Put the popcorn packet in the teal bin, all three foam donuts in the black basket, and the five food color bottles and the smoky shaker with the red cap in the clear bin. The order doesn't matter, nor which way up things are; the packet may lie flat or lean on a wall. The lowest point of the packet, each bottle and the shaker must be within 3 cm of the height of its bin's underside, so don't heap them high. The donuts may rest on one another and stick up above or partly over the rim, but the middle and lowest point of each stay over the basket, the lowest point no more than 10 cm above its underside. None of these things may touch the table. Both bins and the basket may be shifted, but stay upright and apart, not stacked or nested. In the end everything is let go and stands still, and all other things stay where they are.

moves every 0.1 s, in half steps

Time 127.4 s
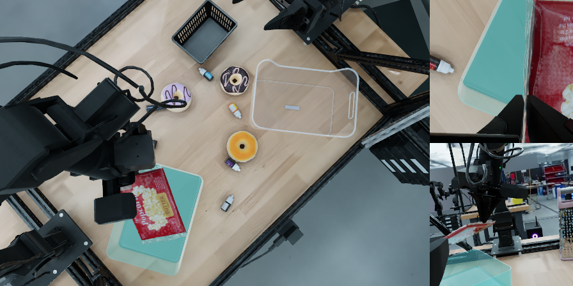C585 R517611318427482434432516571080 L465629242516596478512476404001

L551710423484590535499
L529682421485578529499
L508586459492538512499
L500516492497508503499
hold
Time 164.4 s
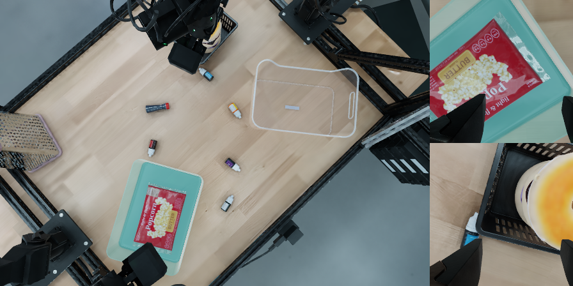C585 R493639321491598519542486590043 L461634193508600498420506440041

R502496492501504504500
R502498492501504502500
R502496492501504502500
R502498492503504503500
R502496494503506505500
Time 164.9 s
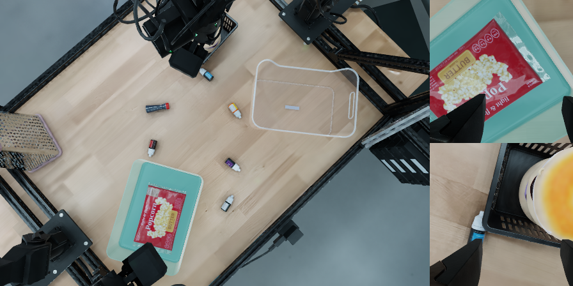C585 R493639319489597521545486588043 L461634193508600498420506440041

R502496494501506504500
R502496494501504502500
R502496494501504502500
hold
hold
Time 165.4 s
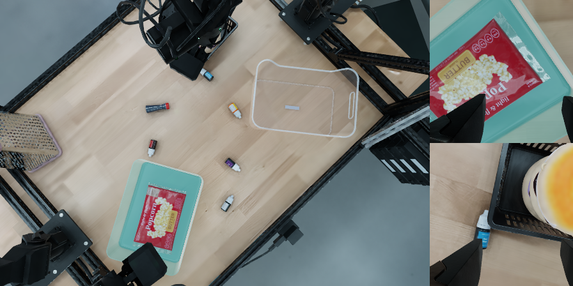C585 R494638317487597522548487587043 L461634193508600498420506440041

hold
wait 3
R502512494501502502500
R502540480502510509500
R507570462504516516500
R515592456503522520500
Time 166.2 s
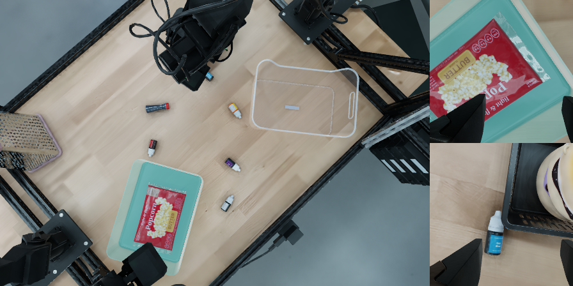C585 R495647313481595525555489583043 L461634193508600498420506440041

R522594461502522523500
R525580470498520520500
R520552483498512514500
R509522492498506506500
hold
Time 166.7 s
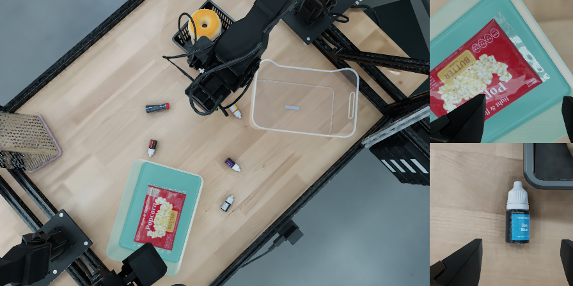C585 R499661307472592527565497576043 L460634193508600498420506440041

hold
hold
hold
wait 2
R498510501
R494522505
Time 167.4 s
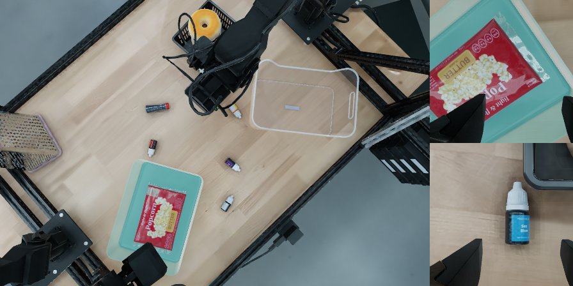C585 R499662308473592527566497575043 L460634193508600498420506440041

R496522505
R495520503
R495522503
R494520505
R496518507
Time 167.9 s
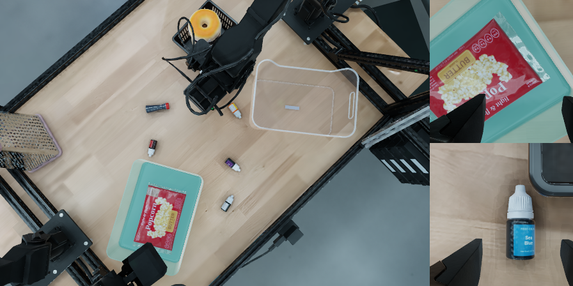C585 R498667309473592527566497575043 L460634193508600498420506440041

R494518505
R496520505
R496516505
R497514503
R496510501
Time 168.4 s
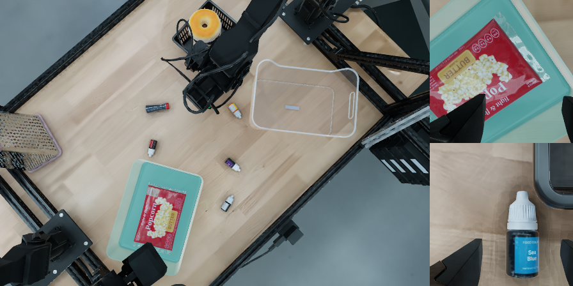C585 R497671310473592527566497575043 L460634193508600498420506440041

R499508504
R499508504
R499506502500500500460
R499506502502500501460
R500504500500500500471
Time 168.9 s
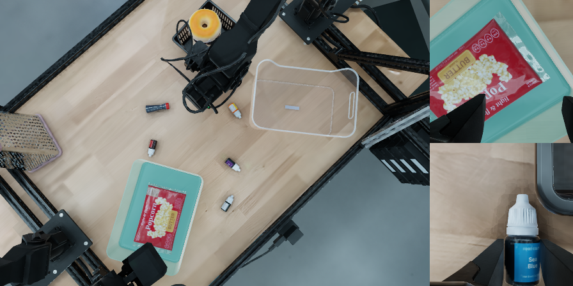C585 R496672310472592528566497575019 L460634193508600498420506440041

R499504502500500500482
R501502502500500500482
R502500501501500498482
R502488501
R502476501
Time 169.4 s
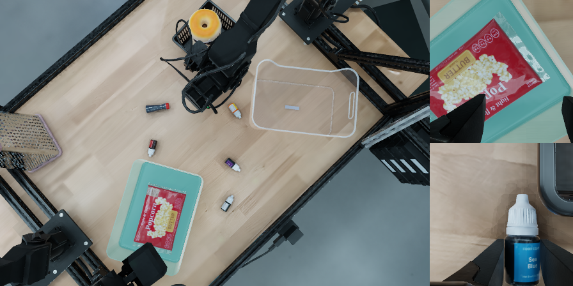C585 R496671310472592528566497575019 L460634193508600498420506440041

R500470500
R500482500
R501494498
hold
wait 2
R505492491501494498490
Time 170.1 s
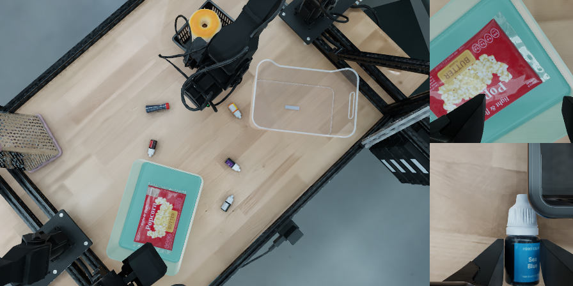C585 R496668310473592528565497576019 L460634193508600498420506440041

R520472468500478492490
R537440438498460487490
R563416420500442479490
R585398416499432475490
R599386425499426475490
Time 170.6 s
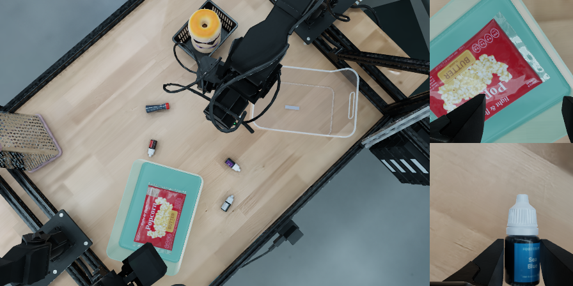C585 R510650294479596516527490596019 L460634193508600498420506440041

R608386444498428477490
R604396464499434481490
R585416479498448485490
R554448493499468489490
R523478498499488496490
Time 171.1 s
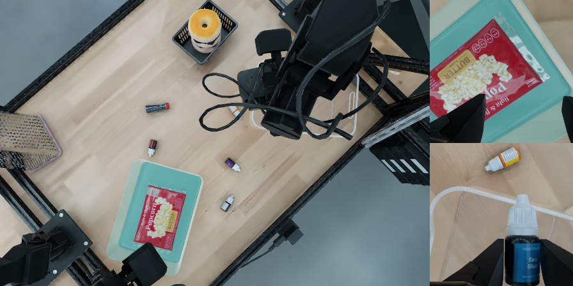C585 R529630286488599508482490598019 L460634193508600498420506440041

R504496499
hold
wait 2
R504508495500496500490
R517534484499486496490
R537572473500472492490
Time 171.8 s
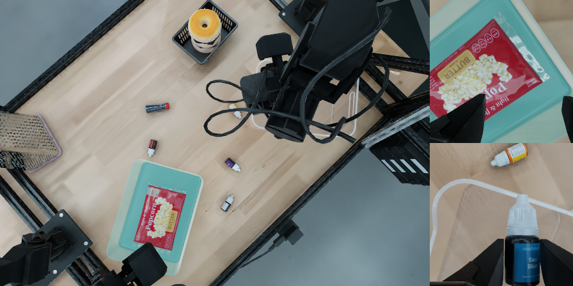C585 R532634284489599507476491597019 L460634193508600498420506440041

R556602471499462487490
R567616476499456487490
R572616488499454487490
R570606502499458487490
R558584508499466489490
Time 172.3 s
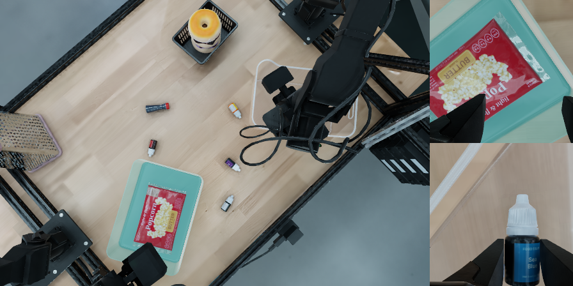C585 R548661282498600504443496582019 L460634193508600498420506440041

R537552509500478494490
R516520503499492498490
R502504499
hold
hold
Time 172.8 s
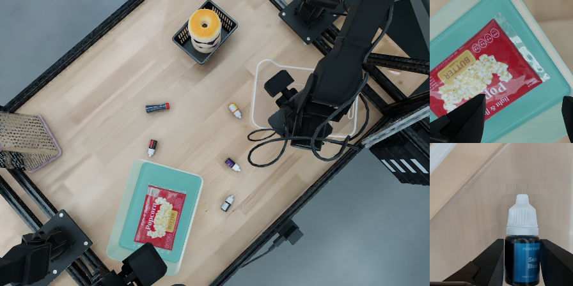C585 R551665282500600503438497578019 L461634193508600498420506440041

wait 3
R502504501
R500510500
R500512500
R499508502
R500506500
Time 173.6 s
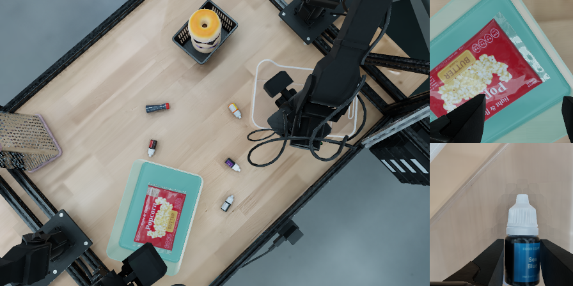C585 R551667282500600503438497578019 L461634193508600498420506440041

R500506500
R500504500500498500522
R499500502502500501522
R501498502501500498518
R500496500
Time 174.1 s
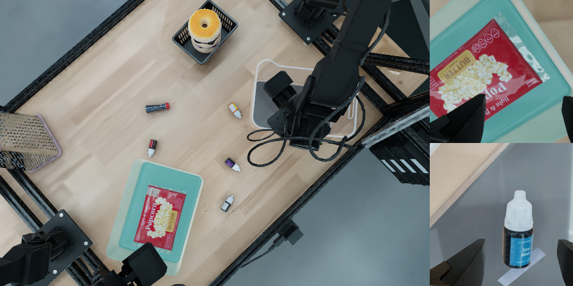C585 R551667283500600503438497578039 L461634193508600498420506440041

R500484500
R500474500
R501480498
R500494500
hold
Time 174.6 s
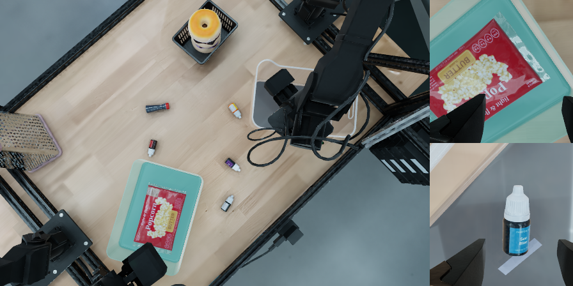C585 R551664283501600503438498578039 L461634193508600498420506440041

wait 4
R490484505499504502500
R464442525494510507500
R437396551488518511500
R430376578487524515500
R444390586490524514500
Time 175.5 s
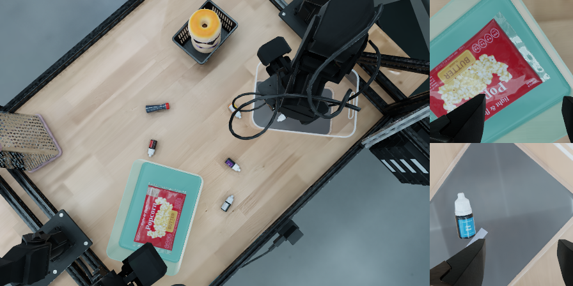C585 R540644293493600496448499586039 L460634193508600498420506440041

R467428565495516509500
R486468527496506505500
R498494506
hold
hold
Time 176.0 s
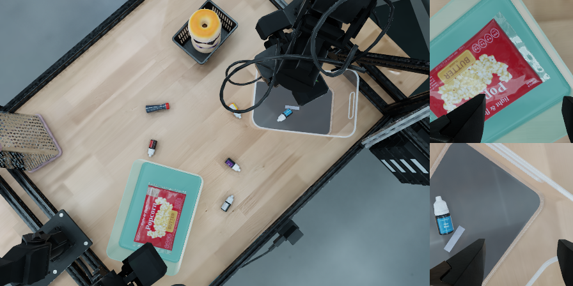C585 R537637299490599495453500588039 L460634193508600498420506440041

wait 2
R492500493
R465502475499506504500
R424508455496512507500
R384518439493518510500
R352528434492520514500
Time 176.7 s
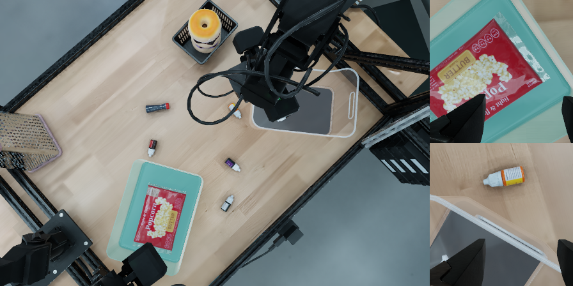C585 R520640290484598493460500592039 L460634193508600498420506440041

R327542444495524517500
R312554458494524519500
R310562480497524518500
R321566500497522516500
R344564513500520515500
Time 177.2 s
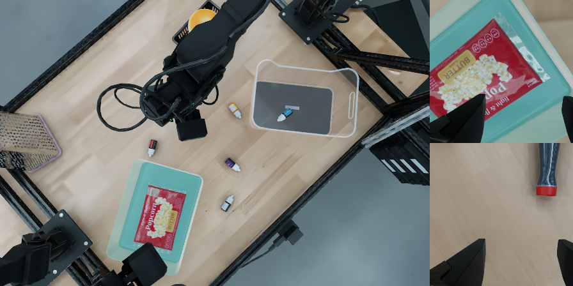C585 R476656283469595495480499598039 L461634193508600498420506440041

R379554521499516512500
R429536517500510506500
R471514508
R494500500
hold
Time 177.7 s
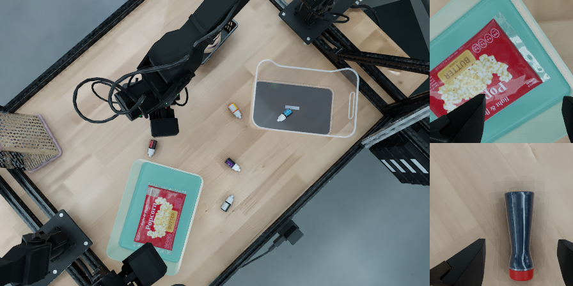C585 R463662286464593497486498599039 L461634193508600498420506440041

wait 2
R496510501499496502500
R491522502499494502500
R491528502500494500500
R493526502501496498500
R493522502
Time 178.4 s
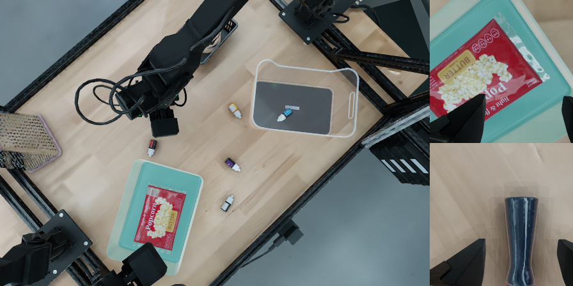C585 R462667286464593495482498598039 L461634193508600498420506440041

R494520500
R492518500
R492516500
R494516498
R496512499
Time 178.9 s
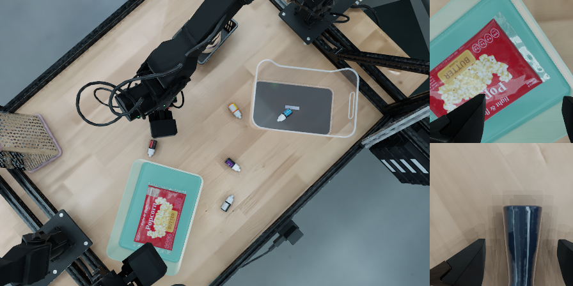C585 R460671286465593495482498598039 L461634193508600498420506440041

R498510499
R498506499
R500508500500498500461
R500504500500498500461
R498504499500500500474
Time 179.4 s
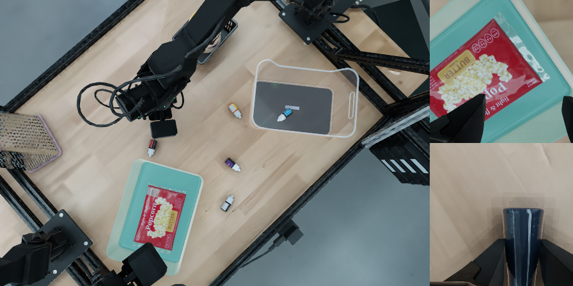C585 R460672286464593495481498598018 L461634193508600498420506440041

R498502499500500500482
R500500500500500500482
R501500502501500498482
R499488502
R500476500
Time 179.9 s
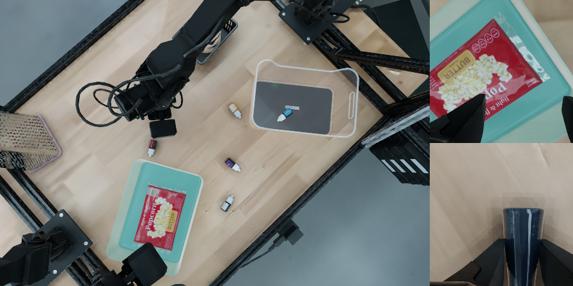C585 R460671286465594495481498598018 L461634193508600498420506440041

R501470498
R500482500
R500494500
hold
hold
R512492493
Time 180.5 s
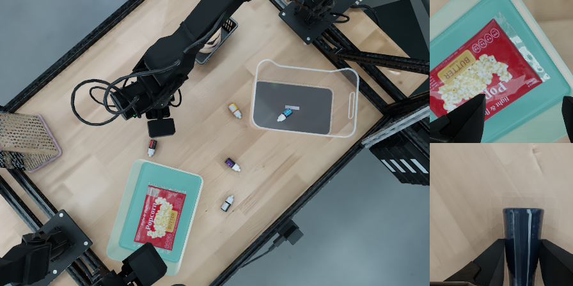C585 R460668286465593495481498598018 L461634193508600498420506440041

R550472471495500494490
R605444447491496487490
R654420436489496480490
R693406443489496474490
R720402466492496471490
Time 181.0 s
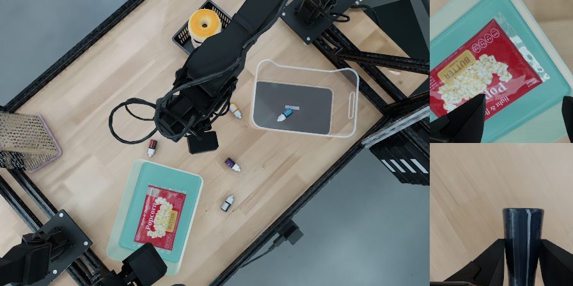C585 R493650274478597488479507598018 L461634193508600498420506440041

R729404493496498470490
R722414525501498469490
R698426549504500472490
R661440561505500476490
R621458558505500483490
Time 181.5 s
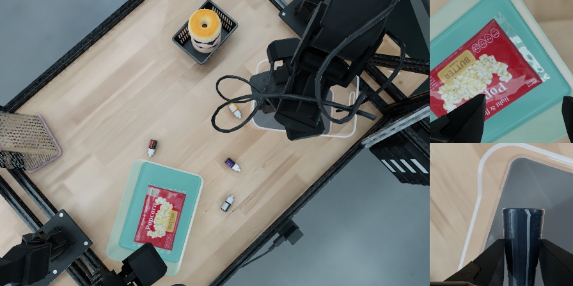C585 R541630282500599489481510598018 L461634193508600498420506440041

R572474540505500491490
R528490518
R505498504
hold
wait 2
R510520495502500494490
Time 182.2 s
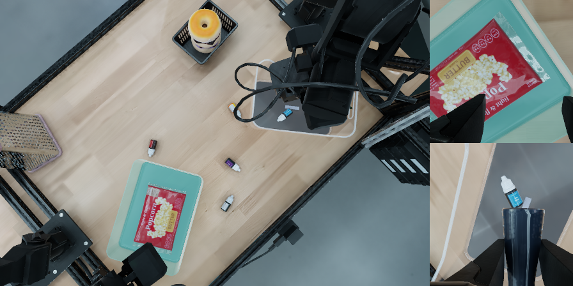C585 R547628285503600491482509598018 L461634193508600498420506440041

R538572484508500486490
R574630482516500473490
R597658497522502469490
R594646519522504473490
R567598521518504482490
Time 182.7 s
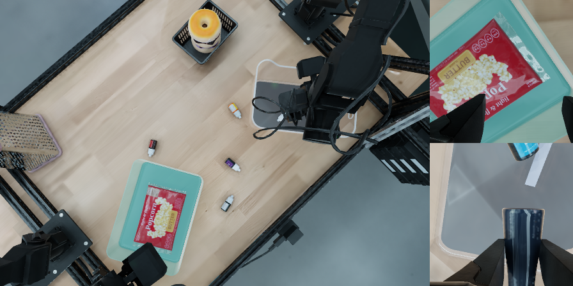C585 R565658285522597505485498599018 L461634193508600498420506440041

R528540512509502492490
R505508504
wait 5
R500506500
R498510499
R500510500
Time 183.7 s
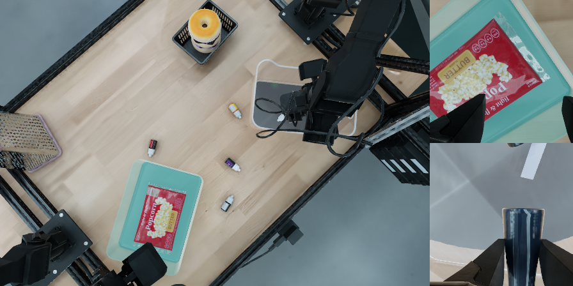C585 R567662287524597507485496599018 L461634193508600498420506440041

R502506501
R500506500
R501506498
R500504500500500500523
R500500500500500500523
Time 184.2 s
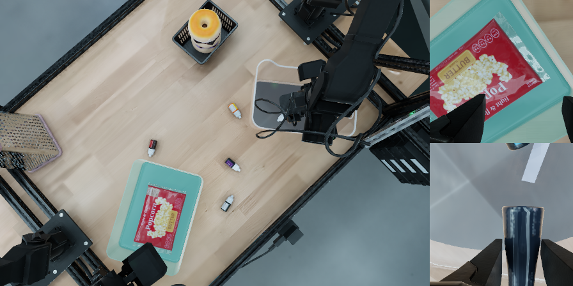C585 R567663287524597507485496599029 L461634193508600498420506440041

R500498500500500500519
R501494498
R501484498
R501476498
R499482498
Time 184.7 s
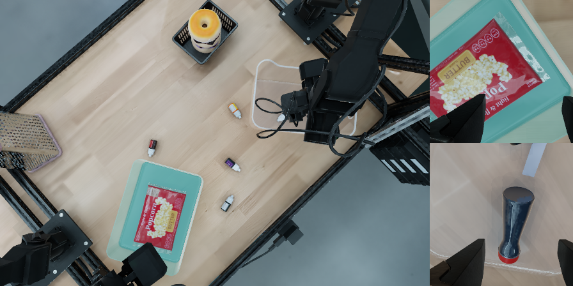C585 R567660287524597507485496599040 L461634193508600498420506440041

R500494500
hold
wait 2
R496494493498498501500
R487476471491492504500
R472450444483486508500
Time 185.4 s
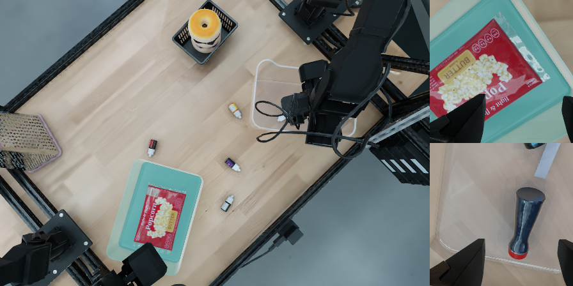C585 R566657282523597504482501598040 L460634193508600498420506440041

R463428427478480512500
R454414422474476517500
R451404425472474519500
R452402434474476519500
R457410448478480519500
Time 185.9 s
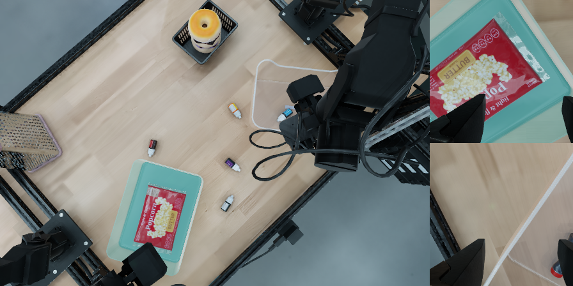C585 R555635265510598486461517590040 L460634193508600498420506440041

R466428461483484516500
R479456477491490510500
R492484491496496505500
hold
hold
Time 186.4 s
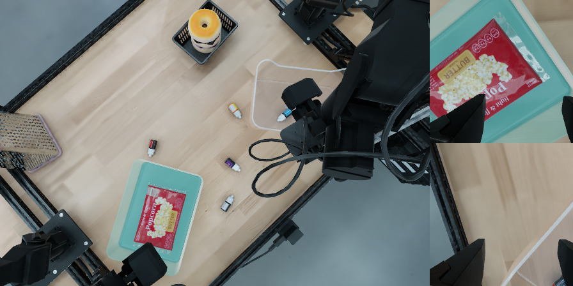C585 R551628260505598480454520587040 L460634193508600498420506440041

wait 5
R499502496
R491510487497496503500
R481520474493492508500
R470532458490488512500
R463542448487486515500
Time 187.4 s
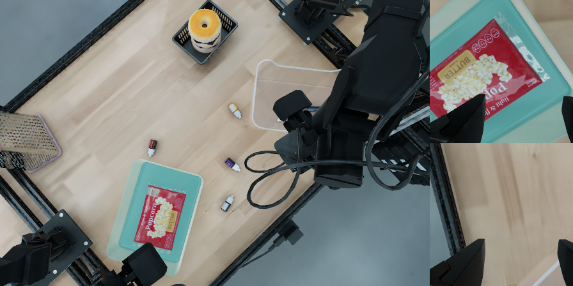C585 R547632254501597475448522583040 L461634193508600498420506440041

R457548442486484519500
R452550436483482524500
R446554434484482527500
R443556438483482529500
R440556441485482529500
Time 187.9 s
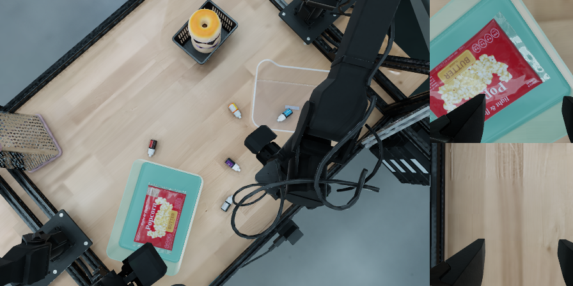C585 R534646239486591460431520570040 L461634193508600498420506440041

R441554445485484531500
R443552452487484532500
R445550461489486532500
R447544466489488530500
R453538474492490527500
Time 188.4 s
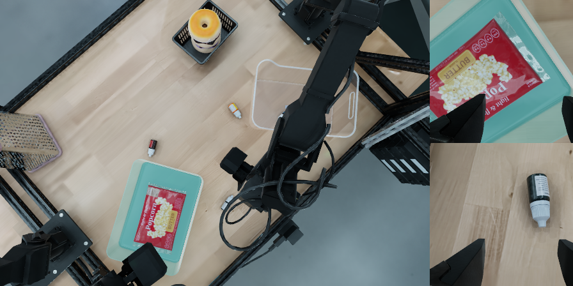C585 R521658228470580448419508558040 L461634193508600498420506440041

R461532483495492524500
R470524487496494520500
R478518489496496513500
R485512496498498508500
R494506500
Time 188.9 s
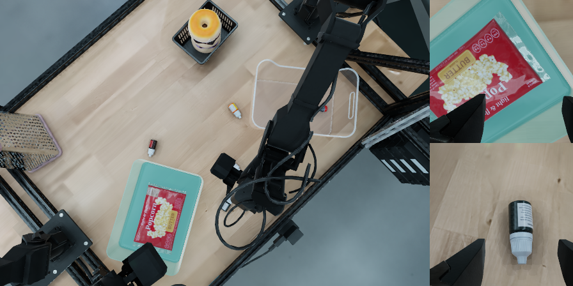C585 R515663225463574444416500555040 L461634193508600498420506440041

R501504502
R501504502
hold
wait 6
R495510494
R490520491
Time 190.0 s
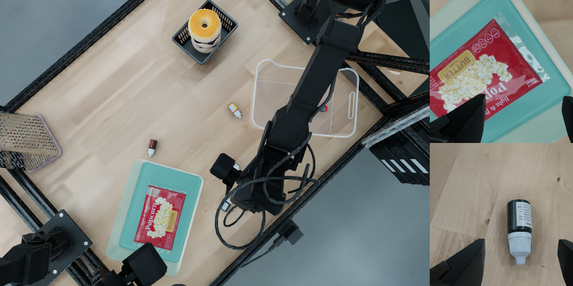C585 R514664225463574444416499555040 L461634193508600498420506440041

R491526487
R493524488
R496516493
R496512491
R493510490
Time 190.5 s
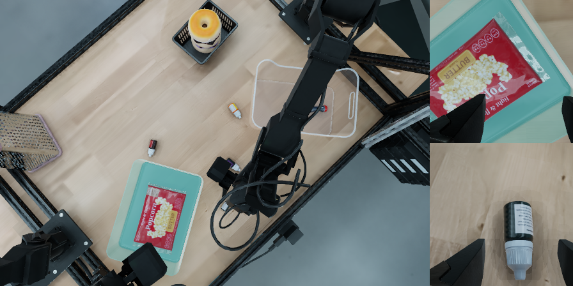C585 R512669223462574444417499555040 L460634193508600498420506440041

R493512488
R493512490
R495512490
R498510493
R495506494
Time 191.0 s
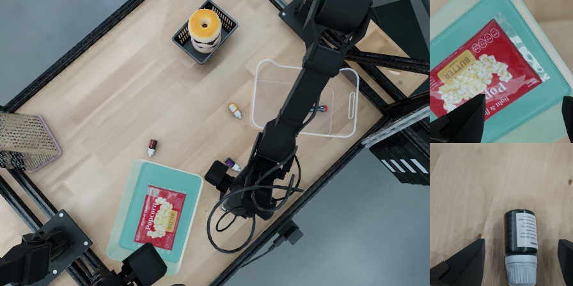C585 R511672221462574444417499555040 L460634193508600498420506440041

R497506495
R499506498500498500460
R499502496500498500460
R501504498500498500474
R501502498500500500483
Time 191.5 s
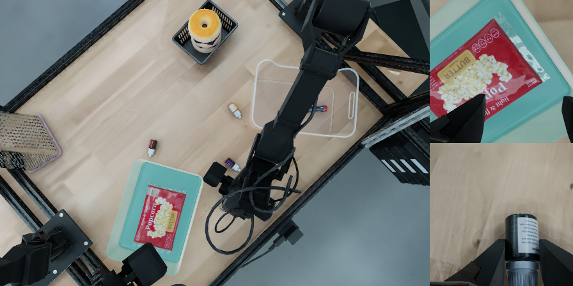C585 R510672220463574444416499554018 L460634193508600498420506440041

R500502500500500500483
R500498500500500500483
R502488499
R502476499
R501468498
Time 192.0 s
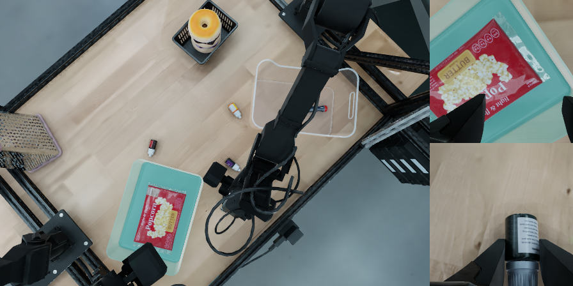C585 R510669220463574444416499554018 L460634193508600498420506440041

R502482499
R502494499
R500502500
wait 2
R507494504502498499490
R519482520507496498490
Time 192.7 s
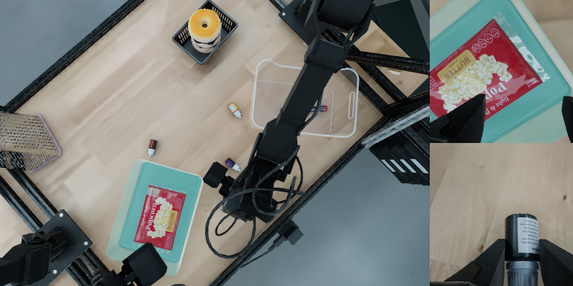C585 R511667221463575444416499554018 L460634193508600498420506440041

R540468541514492496490
R558454565519488493490
R571444585523486492490
R580444606528484491490
R585446623530482490490
